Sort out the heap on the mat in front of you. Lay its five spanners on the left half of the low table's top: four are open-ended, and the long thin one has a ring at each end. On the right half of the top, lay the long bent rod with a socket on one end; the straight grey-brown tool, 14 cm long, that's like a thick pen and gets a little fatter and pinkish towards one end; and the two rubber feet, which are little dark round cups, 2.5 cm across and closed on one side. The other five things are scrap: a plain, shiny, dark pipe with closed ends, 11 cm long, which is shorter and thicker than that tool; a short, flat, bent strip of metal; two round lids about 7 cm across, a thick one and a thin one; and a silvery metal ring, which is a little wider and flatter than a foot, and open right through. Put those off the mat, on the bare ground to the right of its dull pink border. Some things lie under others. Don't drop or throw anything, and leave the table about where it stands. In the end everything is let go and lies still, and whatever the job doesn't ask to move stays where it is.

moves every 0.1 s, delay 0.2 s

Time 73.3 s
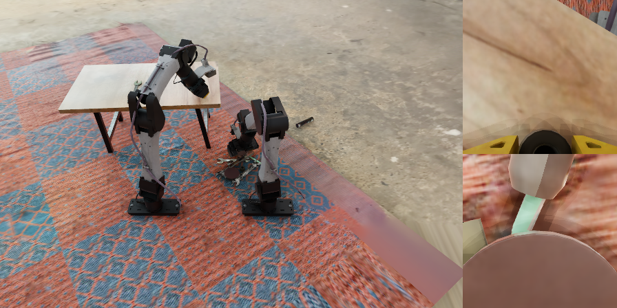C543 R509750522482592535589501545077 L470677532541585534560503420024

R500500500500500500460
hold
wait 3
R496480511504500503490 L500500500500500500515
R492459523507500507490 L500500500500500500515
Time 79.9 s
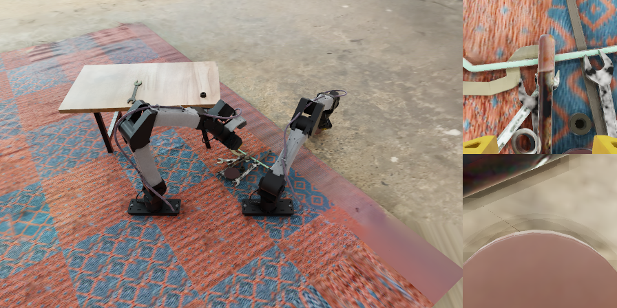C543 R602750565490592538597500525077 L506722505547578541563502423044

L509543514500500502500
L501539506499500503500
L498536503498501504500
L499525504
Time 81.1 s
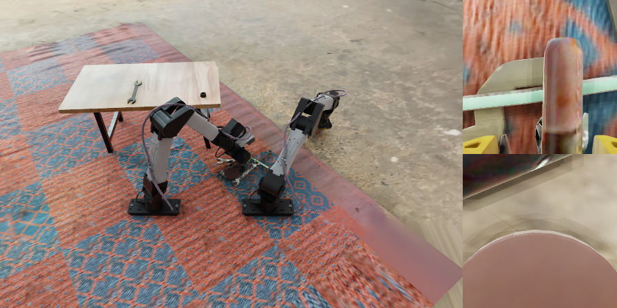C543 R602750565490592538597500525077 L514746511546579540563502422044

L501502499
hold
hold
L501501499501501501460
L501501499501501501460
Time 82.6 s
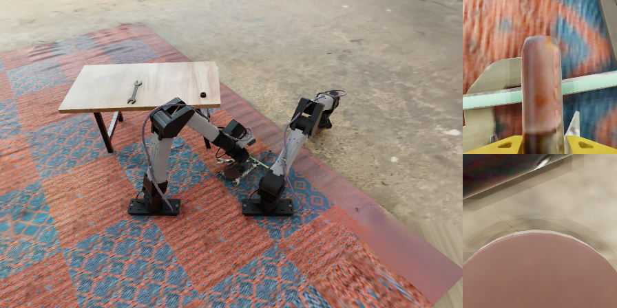C543 R602750565490592538597500526077 L514746510546579539562503421018

R501500499499501500509 L514433512506499494490
R502500498 L512416515509497492490
R508472500503502498500 L508399513510494492490
R514444502507502496500 L503392511509491492490
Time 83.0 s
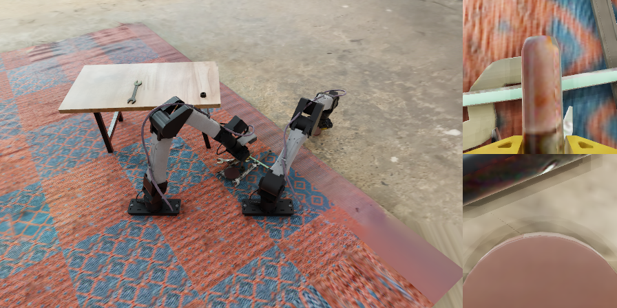C543 R602750565489592537597501526091 L514738510544582537562503421018

R496437491506500498500 L500388510508487491490
R477436481505497499500 L497387510507483491490
R458439468505495499464 L494395511505480492490
R449438467509493496464 L491404512504479493490
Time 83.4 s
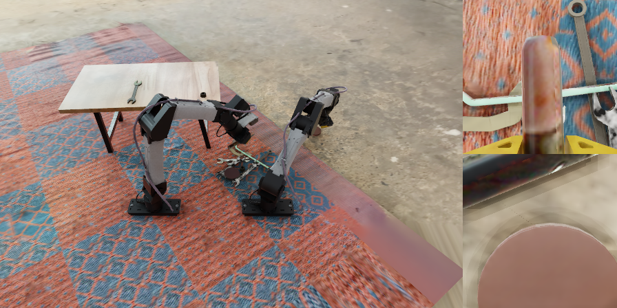C543 R598744561486593534596505526091 L513711510539582542567506426018

R441441465510492495482 L479406520505475493490
R437446459509492495500 L470410527505473493490
R438452455508493495500 L457423532504472494490
R439456453507493494500 L446434536504472495490
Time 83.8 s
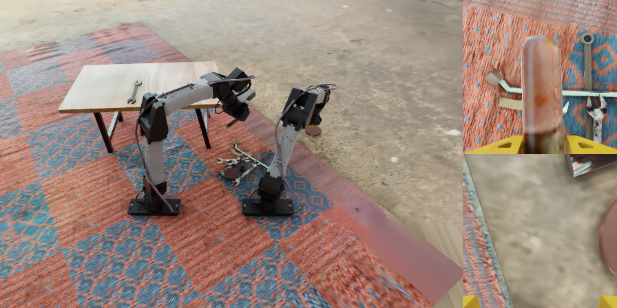C543 R578732548484592536594503534056 L508683511531582548579505439018

R438460451506494495500 L438450536503474495490
R438463449505495496500 L436461535502477494490
R439464450505496497500 L431472535502479495490
R440466450505497497500 L429477535502481496490
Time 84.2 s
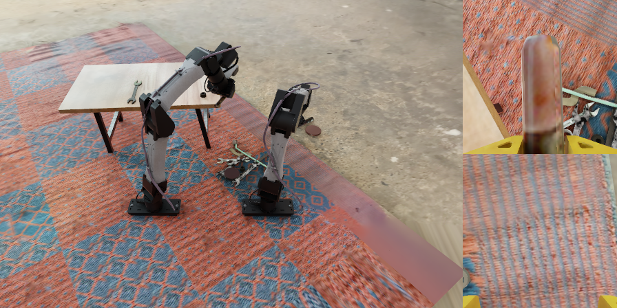C543 R554723532481591536589500546056 L488667521518582554592504462018

R441468452506498498500 L433483533502484497490
R442470452506498498500 L437485532502487498490
R444471452505499499500 L458504537500491499490
R445472452505500499500 L475521542498494499490
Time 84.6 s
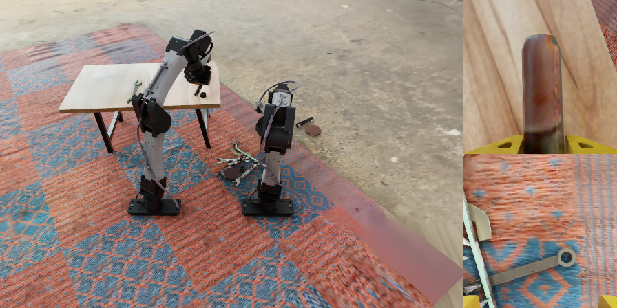C543 R531714515478591536583498556056 L464662532506581558599503484018

R445462458509502501500 L494530538497498499490
R444451464512503503500 L501535530495500500490
R453466470508505501500 L503522522497500499507
R460481477505507499500 L503507518501500498500
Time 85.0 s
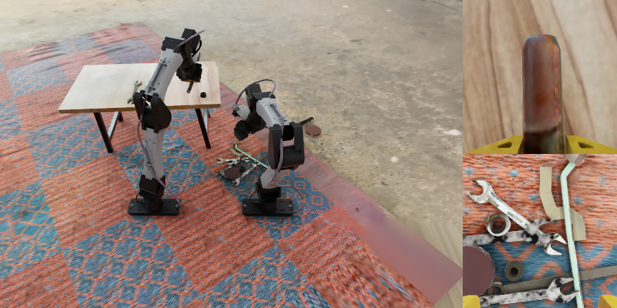C543 R506705499473590534574496567056 L459672545503584555599504489018

R483509483501509495500 L501493516505499497500
R499526490499509492500 L501483515508499496500
R509520497501509494500 L499481511508499496500
R510510500503507497500 L497484507506499497500
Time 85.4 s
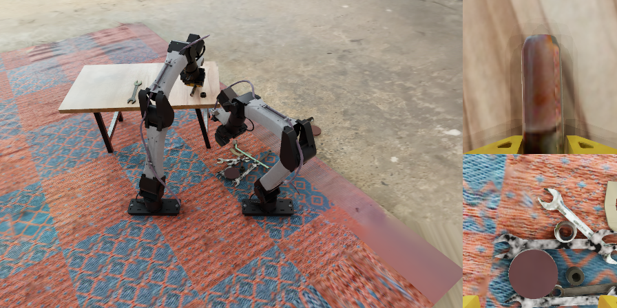C543 R494705490475591532571495570056 L460676549503585553599504488018

R508498504505506500500 L502498501501500499500
R508496503505505501500 L506509497497502500500
R507495503505504501500 L506509497497501500500
R507495503505504501500 L503507498
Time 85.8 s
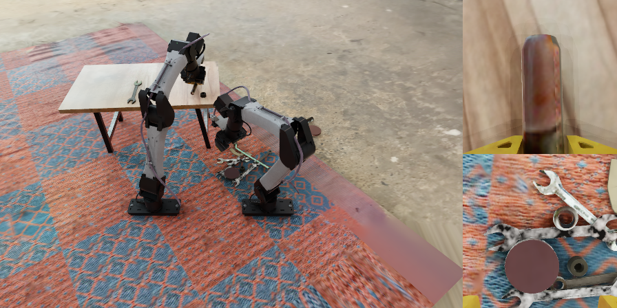C543 R495710490481593531573493568056 L461675550504583555599503488018

R507495503505504501500 L502502499
R507495503505504501500
R507495502505504501500
R507495502505504501500
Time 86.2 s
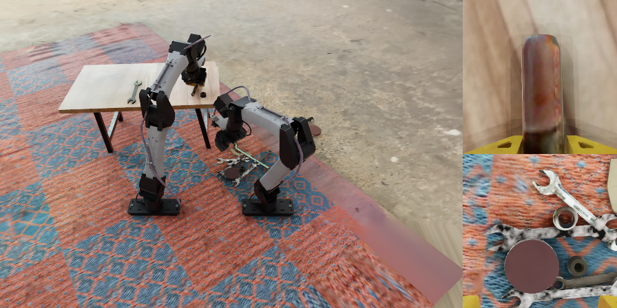C543 R495710490481593531573493568056 L461677550503585553599504487018

R506495502504503501500
R506495502504503501500
R505495501504502501500
R505495501504502501500
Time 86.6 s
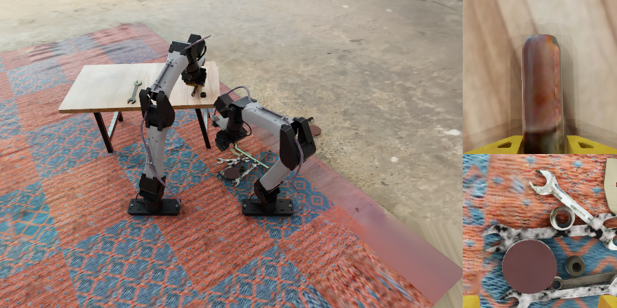C543 R495710490481593532574492567056 L462677549504585553599504487018

R505495501504502501500
R505495501504502501500
R505495501504502501500
R505495501504502501500
R504496501503502501500
R503498501
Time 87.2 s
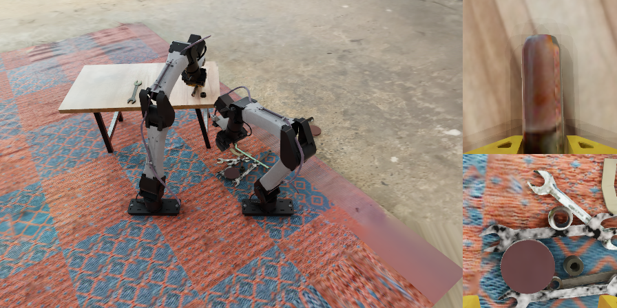C543 R496710490481592534575491566056 L462677549504585553599503487018

hold
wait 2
R502510505498499502500
R503520510496498505500
R506541517494493505500
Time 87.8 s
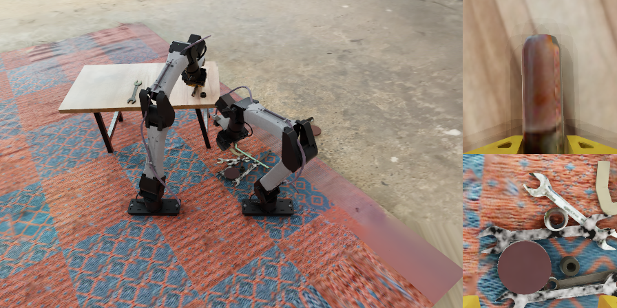C543 R496710491480591536576491565055 L462677549504585553599503487018

R506556520492486505500
R503565517490483503500
R500564512490482503500
R494553506493484503500
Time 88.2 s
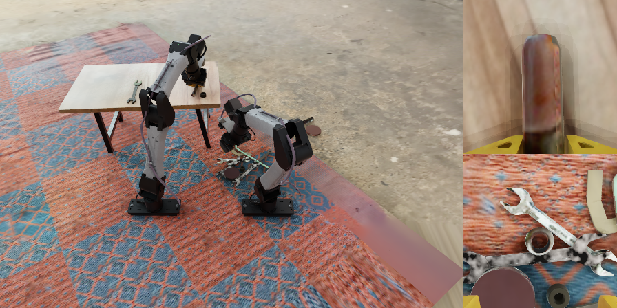C543 R500725500476591532575497566055 L462677549504585553599503487018

R492545502495488502500
R489534498496490502500
R489529496497492501500
R491524495497493500500
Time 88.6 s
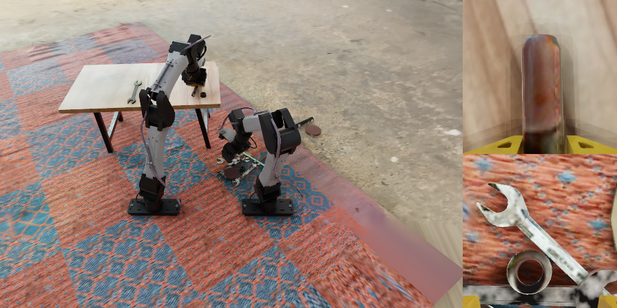C543 R498741504471592527568500573055 L462677549504585553599503487018

R493520496497495500500
R495517496497496500500
R496514497498496500500
R498511496498497499500
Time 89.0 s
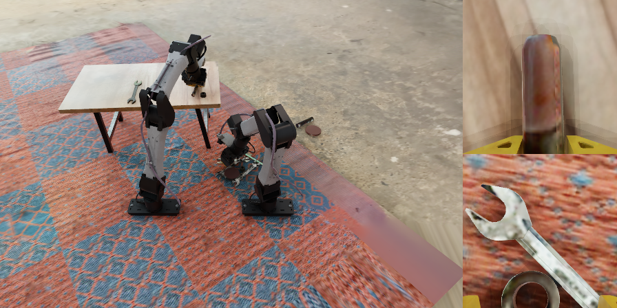C543 R497746504471592526567500574055 L462677549504585553599503487018

R499508497498497498500
R499506497498497498500
R499505498498497499500
R499504498499497499500
